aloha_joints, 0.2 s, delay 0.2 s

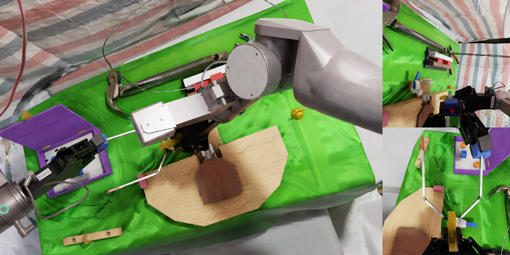R joints 47 25 -86 -61 23 0 43, 387 25 137, -7 69 -72, 99 11 0, 11. L joints -4 42 26 -84 -106 45 -1, 417 153 199, 40 -77 -50, 16 -48 86, 19. Camera 278 -105 713, 21 16 -96, -29 -93 -22
[-0.078, 0.740, 0.457, -1.461, -1.847, 0.794, -0.010, 0.28, 0.827, 0.442, -1.493, -1.072, 0.409, 0.006, 0.756, 0.16]

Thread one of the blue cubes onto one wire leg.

[-0.087, 0.719, 0.469, -1.451, -1.834, 0.784, -0.004, 0.00, 0.827, 0.442, -1.493, -1.072, 0.409, 0.006, 0.756, 0.00]
